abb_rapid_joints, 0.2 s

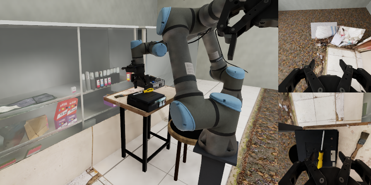R joints -46 -119 -87 -70 95 -35, 533 61 96, -11 2 -99, 98 -19 -11, 88. L joints 43 -54 -109 -85 72 41, -58 682 427, 0 49 -87, 100 -1 -1, 87. Camera -31 1000 469, 49 -80 -34, -85 -52 0
T_ROB_R: MoveAbsJ [-45.9,-119.2,-86.7,-69.5,95.1,-35.0], vmax, fine, tool0;
T_ROB_R: g_MoveTo 87.6;
T_ROB_L: MoveAbsJ [43.2,-54.2,-109.1,-85.2,72.1,40.6], vmax, fine, tool0;
T_ROB_L: g_MoveTo 87.0;

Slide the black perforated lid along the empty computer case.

T_ROB_R: MoveAbsJ [-46.0,-119.6,-87.1,-68.7,95.2,-34.9], vmax, fine, tool0;
